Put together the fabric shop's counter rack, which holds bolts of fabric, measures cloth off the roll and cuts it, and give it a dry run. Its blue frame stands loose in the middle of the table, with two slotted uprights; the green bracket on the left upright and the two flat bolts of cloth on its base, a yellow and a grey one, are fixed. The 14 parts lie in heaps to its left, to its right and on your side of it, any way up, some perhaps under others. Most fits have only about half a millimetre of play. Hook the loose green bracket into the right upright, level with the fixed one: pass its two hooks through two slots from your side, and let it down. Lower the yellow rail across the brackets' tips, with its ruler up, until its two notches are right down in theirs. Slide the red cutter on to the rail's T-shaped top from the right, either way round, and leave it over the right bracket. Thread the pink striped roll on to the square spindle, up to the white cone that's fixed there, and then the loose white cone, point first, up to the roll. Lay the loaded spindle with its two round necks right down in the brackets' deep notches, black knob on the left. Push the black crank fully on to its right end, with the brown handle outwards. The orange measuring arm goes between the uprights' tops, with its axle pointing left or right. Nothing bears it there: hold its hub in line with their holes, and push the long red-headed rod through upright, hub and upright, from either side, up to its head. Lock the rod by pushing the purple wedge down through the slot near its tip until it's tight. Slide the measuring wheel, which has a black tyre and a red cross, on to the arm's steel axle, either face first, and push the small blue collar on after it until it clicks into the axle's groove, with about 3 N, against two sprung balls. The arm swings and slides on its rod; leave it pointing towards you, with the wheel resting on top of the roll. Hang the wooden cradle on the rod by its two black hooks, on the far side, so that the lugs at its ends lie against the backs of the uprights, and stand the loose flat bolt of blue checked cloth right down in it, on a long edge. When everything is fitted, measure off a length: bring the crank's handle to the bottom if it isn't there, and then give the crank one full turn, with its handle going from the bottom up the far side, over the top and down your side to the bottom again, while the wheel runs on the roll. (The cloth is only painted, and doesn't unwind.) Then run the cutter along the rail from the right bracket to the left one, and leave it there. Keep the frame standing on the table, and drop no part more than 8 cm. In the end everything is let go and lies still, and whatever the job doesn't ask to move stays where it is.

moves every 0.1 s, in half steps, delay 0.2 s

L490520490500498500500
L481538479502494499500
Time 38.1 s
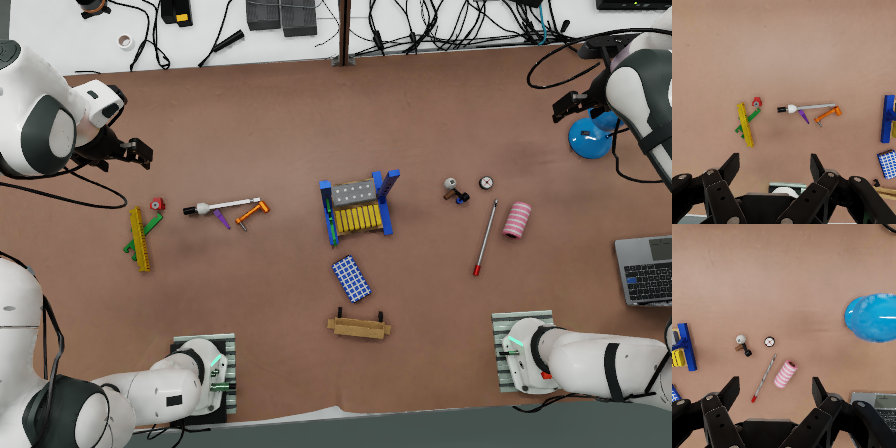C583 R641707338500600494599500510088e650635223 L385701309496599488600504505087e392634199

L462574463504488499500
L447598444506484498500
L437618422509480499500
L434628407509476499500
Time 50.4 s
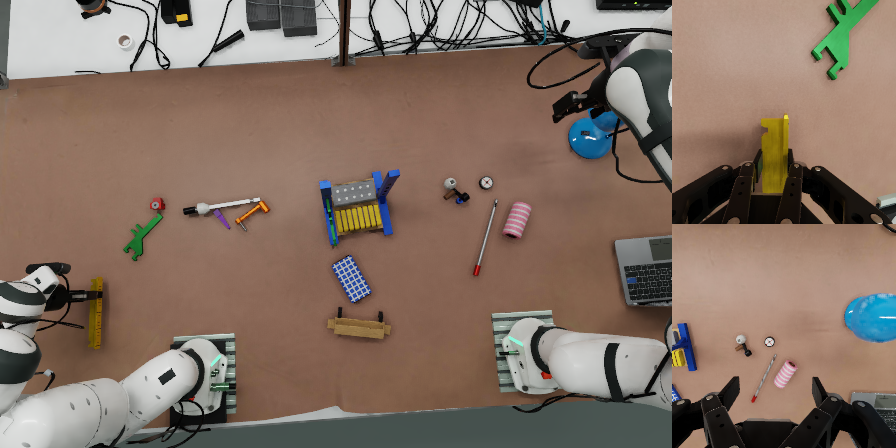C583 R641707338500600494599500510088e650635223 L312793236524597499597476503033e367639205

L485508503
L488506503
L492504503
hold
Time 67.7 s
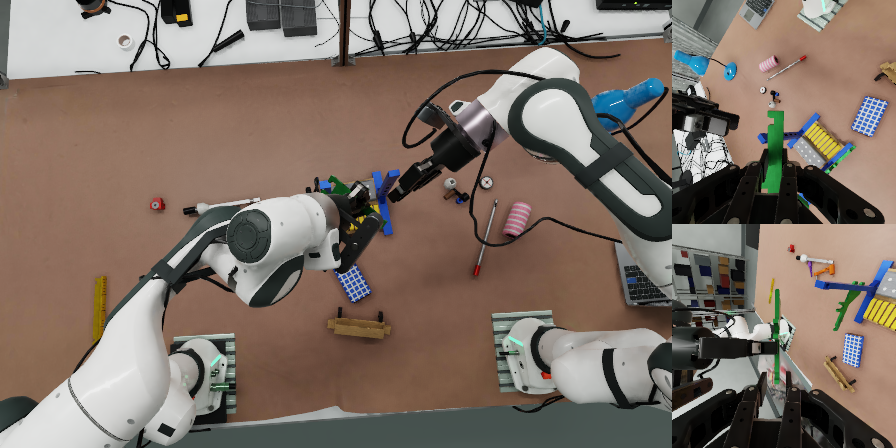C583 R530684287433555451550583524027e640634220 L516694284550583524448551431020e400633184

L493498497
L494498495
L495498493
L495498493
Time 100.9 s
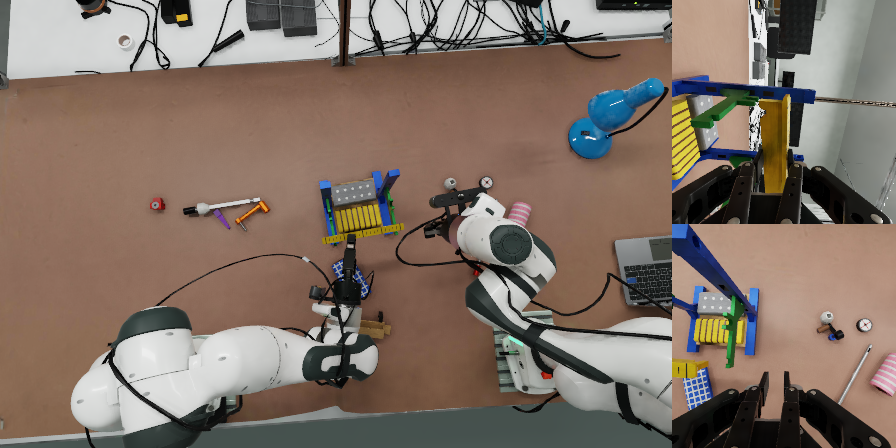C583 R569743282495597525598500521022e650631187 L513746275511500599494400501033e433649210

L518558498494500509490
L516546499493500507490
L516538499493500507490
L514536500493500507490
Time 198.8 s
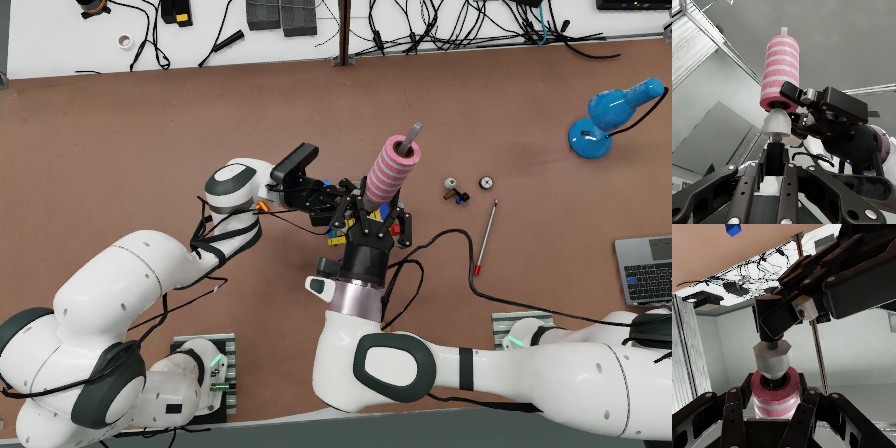C583 R521655288522512597405480524057e623636207 L517673278583455466446453430023e403641217

R503524486 L501504497
R501522487
R502516489
R504506495
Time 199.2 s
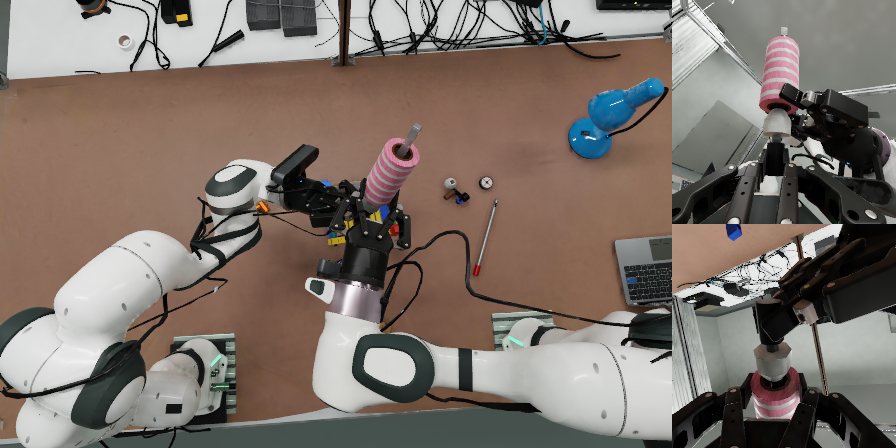C583 R521657287522512597405480524057e622637207 L517674277583455466446453430023e403641217

R504498499
R506496501
R506496501
R506496501
R506496501
R506496501
R504496502
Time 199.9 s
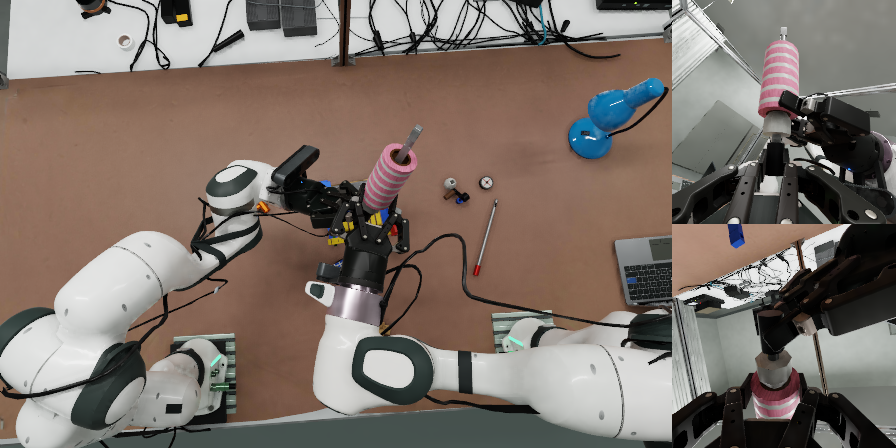C583 R521659286522513597405480524057e622637207 L517674277583456466446453430023e403640217

R504496502
R504498502
R504498502 L497502502
R504498502 L497502502
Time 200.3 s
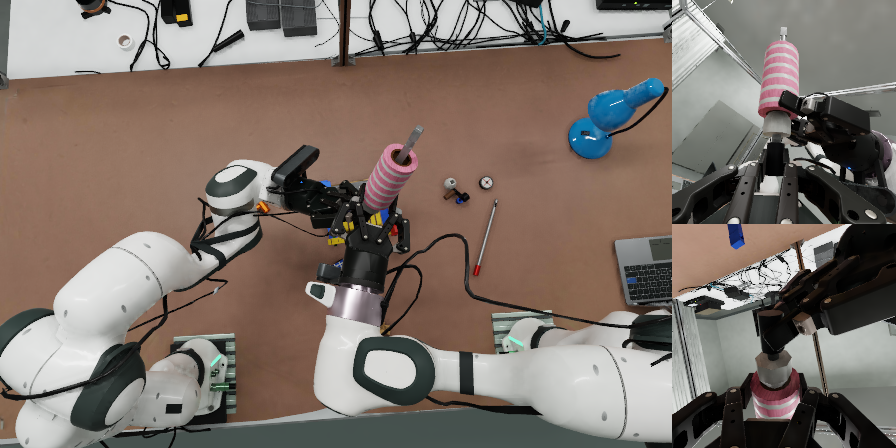C583 R521659286522514597405480524057e623636206 L518674277583456466446453430023e403640217

R504498502502502499514
R504498502502502499513
R504496502502500499513
R503498501502500499508
L500496490
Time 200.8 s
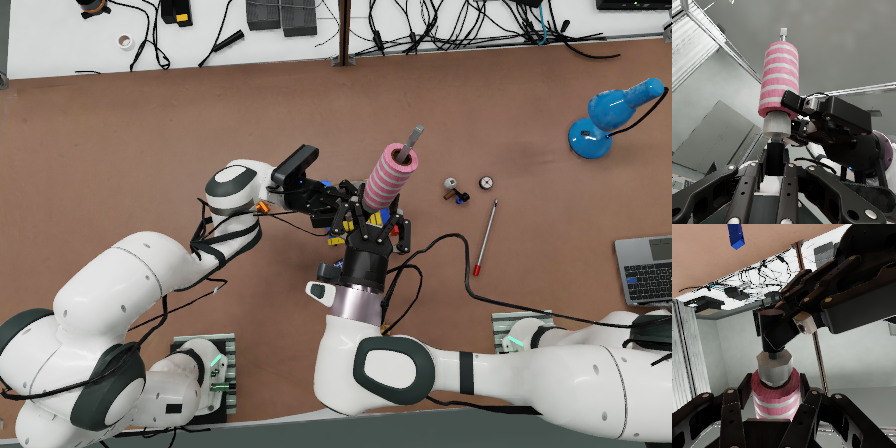C583 R521659286522514597405480524066e623636206 L517674278584457467447453429023e403640217

R502502503 L504496485
R501504504 L504496485499506498490
R501502504 L504496485
R501500504 L504498488
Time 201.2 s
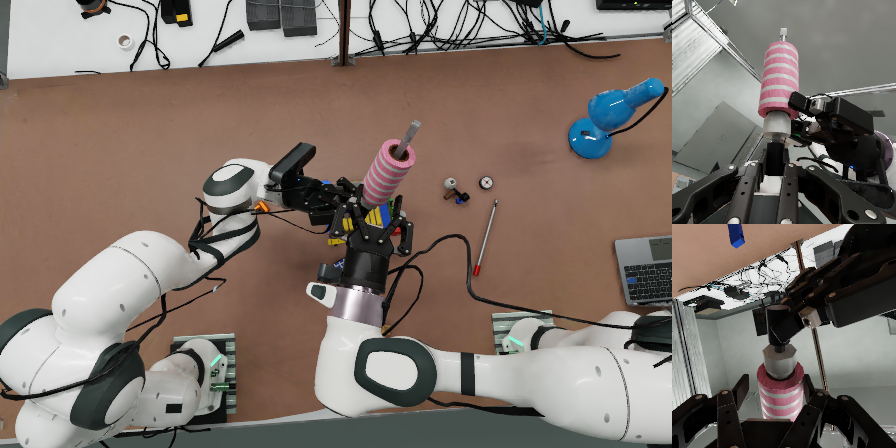C583 R521659286522514597405480524070e623636206 L517674279584457468448453429023e403640217

R501500504 L504500492
R501498504
R495496486
R490494468
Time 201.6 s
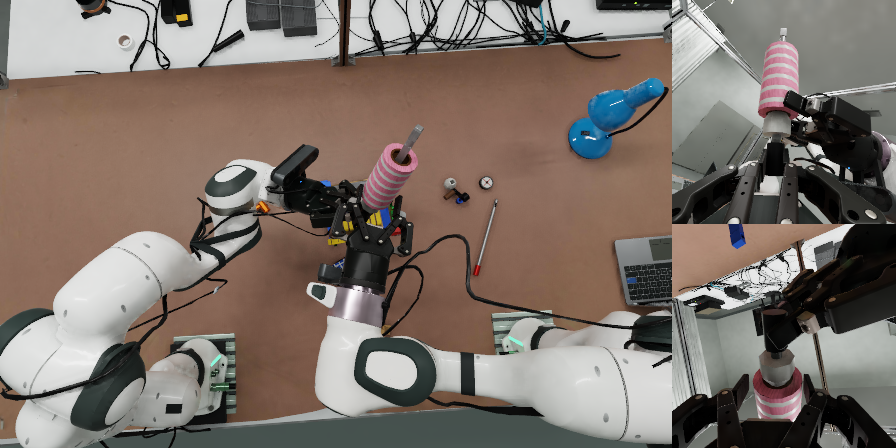C583 R521659286522514597405480524070e623636206 L517674277583456466447453430023e403640217

R485492435498500501500
R483490408
R514518393481508501500
R549546391467514501500
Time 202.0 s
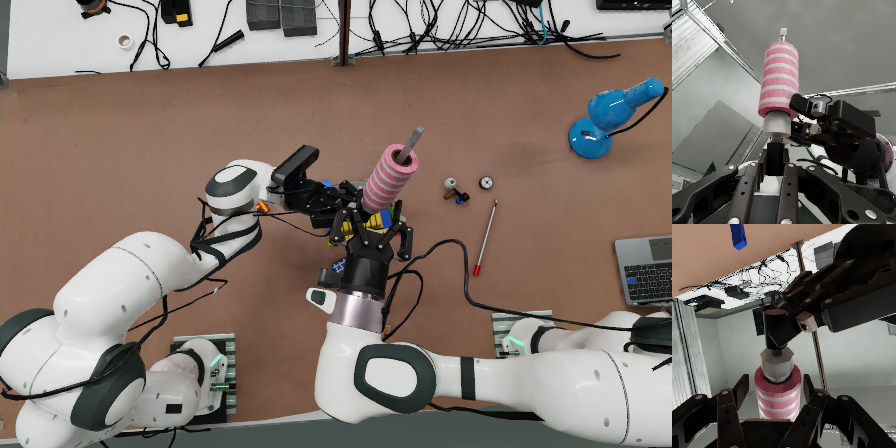C583 R521658282521513597405480524070e623636205 L517674277583456466446453430023e403640217

R589576407450524505500
R615588424442528508500
R631600444442534515500
R640608460443538520500
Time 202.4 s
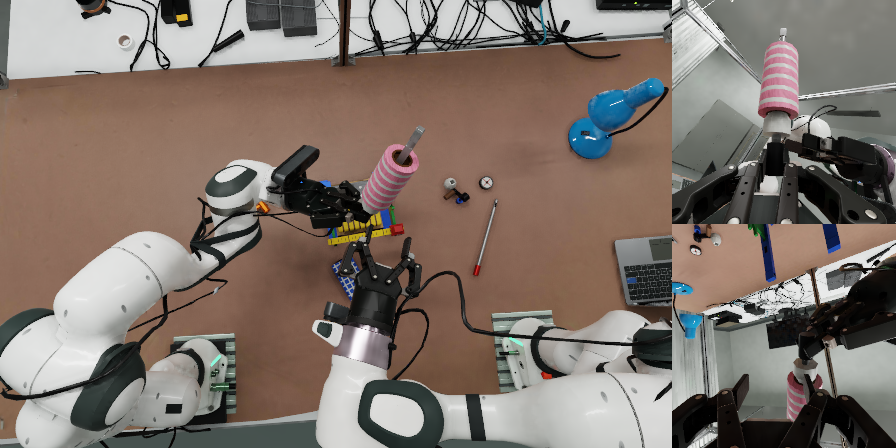C583 R528667267528530591407485534070e625635202 L517674277583456466446453430023e403640217

R643618482448544526500
R639626497450548534500
R632632516456552538500
R629634528461554542500
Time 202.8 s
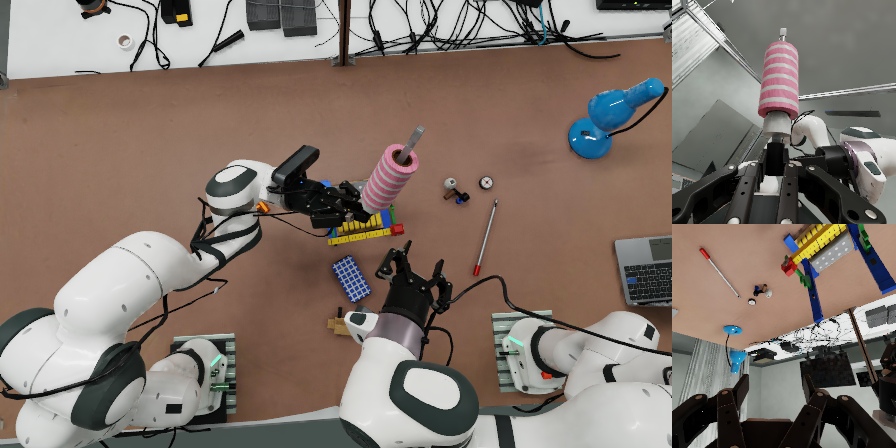C583 R547683260541559570417493555070e635632197 L517674277583456466446452430023e403640217

R622634540466556543500
R618634548469558543500
R609632556474558544500
R602630564479560544500
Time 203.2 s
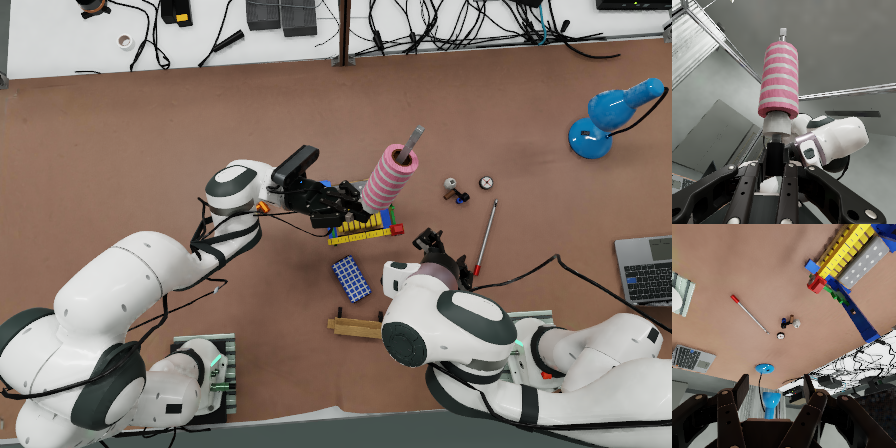C583 R566704265544580542436494577070e645631194 L517674277583456466446452430023e403640217

R593626572483560543500
R585624578485560542500
R578622585488560540500
R572618591490560538500
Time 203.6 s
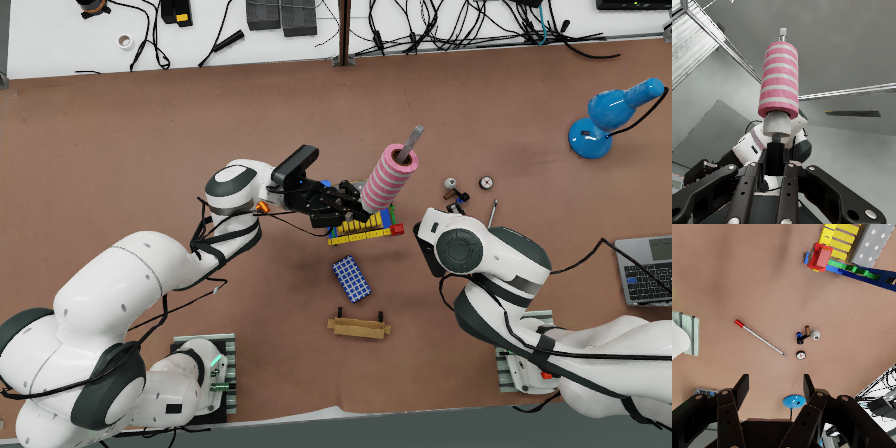C583 R583724277535592520462495592070e651630193 L517674277583456466446453430023e403640217

R565618598492562534500
R558622606494562533500
R551624613494560531500
R547624618495560528500
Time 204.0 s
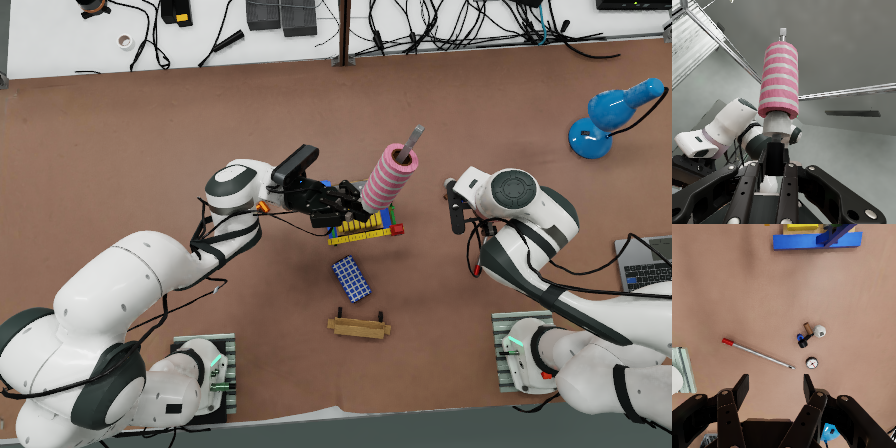C583 R598741291520598507491494599070e651630198 L517674277583456466446453430023e403640217

R537610608496554522500
R528596597497546517500
R513572583499536513500
R501554572500530510500
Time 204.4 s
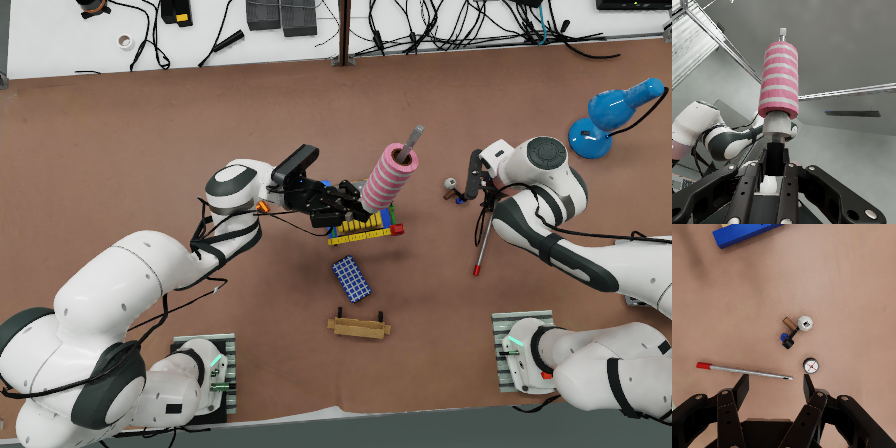C583 R608758306506600502520497598070e647632211 L517674277583456466446453430023e403640217

R495538559498524508500
R491530550499518506500
R490520538498512504500
R486514529499508503500
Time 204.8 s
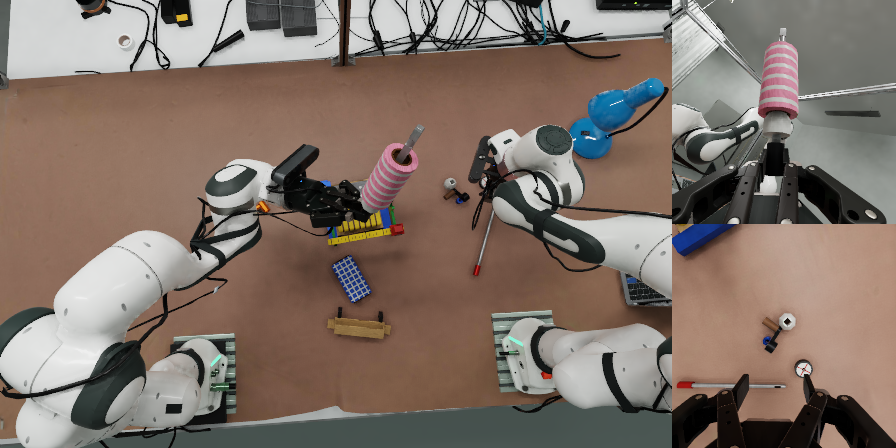C583 R612766315501600501533498595070e644634220 L517674277583456466446453430023e403640217

R483510521498506501500
R484508519
R484508516
R484508516
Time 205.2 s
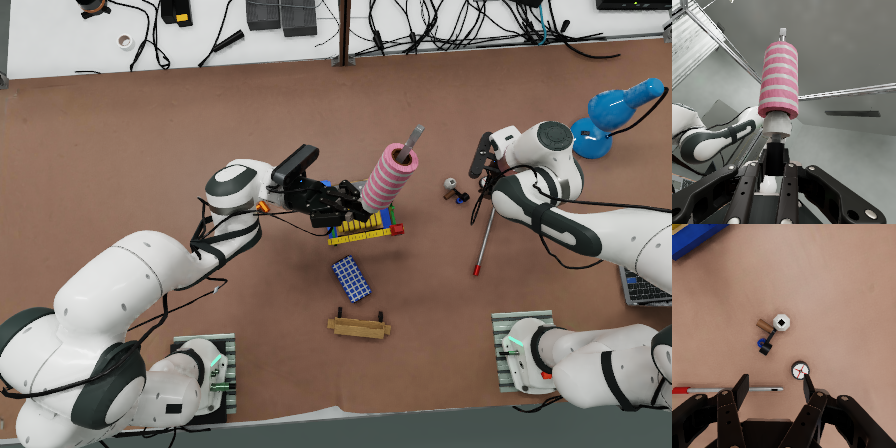C583 R612767317501600501535499594070e644635222 L517674277583456466446453430023e403640217

R485508513
R487508509
R491506504
R492502498
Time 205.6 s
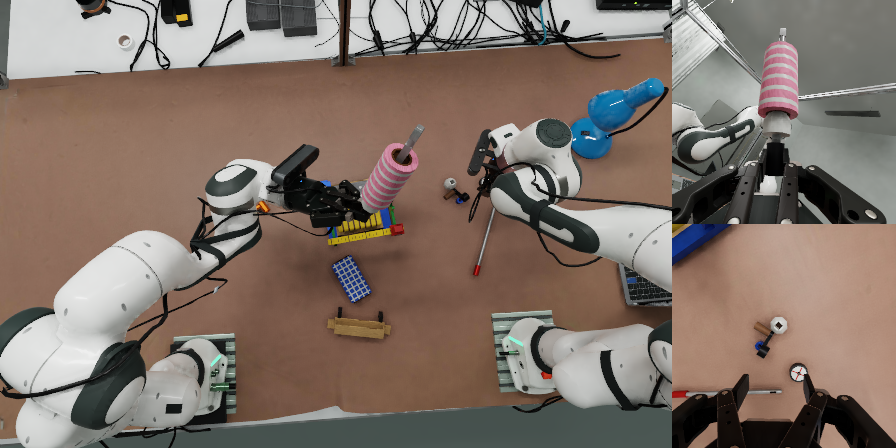C583 R612767318500600501536499593070e643635223 L517674277583456466446453430023e403640217

R497498495
R498494494
R501494494
R503494493
